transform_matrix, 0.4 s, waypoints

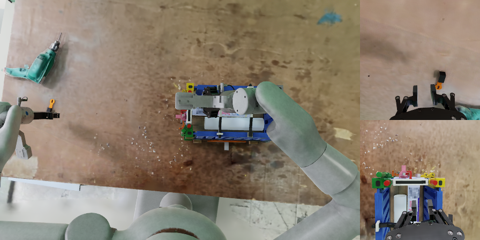R 429 -12 289, 8 40 -91, 96 19 18, 20. L 331 541 73, 18 -11 -98, -7 99 -12, 24. Camera 265 32 1150, 12 2 -99, 16 -99 0
right matrix: -0.248 0.965 0.085 0.429 0.894 0.195 0.404 -0.012 0.374 0.176 -0.911 0.289; gripper: 0.020
left matrix: -0.982 -0.065 0.178 0.331 -0.086 0.990 -0.110 0.541 -0.169 -0.123 -0.978 0.073; gripper: 0.024

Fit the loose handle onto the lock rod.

right matrix: -0.247 0.966 0.079 0.428 0.891 0.194 0.409 -0.011 0.380 0.172 -0.909 0.289
left matrix: -0.983 0.002 0.181 0.337 -0.008 0.999 -0.051 0.562 -0.181 -0.052 -0.982 0.076
